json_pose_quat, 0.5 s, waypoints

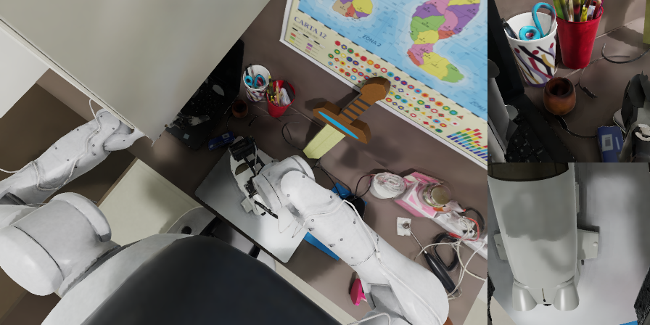R 318 50 124, 8 21 -97, 93 -37 0, 103. L 383 307 185, 82 -57 -5, -57 -82 1, 81. Camera 202 30 856, 16 12 -98, 59 -81 0
{"right": {"position": [0.318, 0.050, 0.124], "rotation": [0.063, -0.824, -0.556, -0.093], "gripper": 0.103}, "left": {"position": [0.383, 0.307, 0.185], "rotation": [0.206, 0.694, -0.213, 0.656], "gripper": 0.081}}

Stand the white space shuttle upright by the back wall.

{"right": {"position": [0.299, 0.080, 0.117], "rotation": [0.035, -0.819, -0.572, -0.043], "gripper": 0.102}, "left": {"rotation": [0.207, 0.693, -0.215, 0.656]}}
